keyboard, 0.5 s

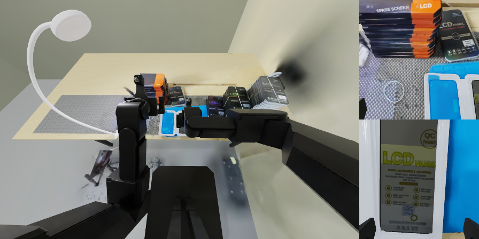R 43 494 249, 0 97 25, 100 0 2, 78. L -134 353 281, 1 67 74, 100 -1 -1, 99. Base. Camera 561, -1 87 49, 100 1 0

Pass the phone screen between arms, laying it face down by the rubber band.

R> a11 f9 w7 e2
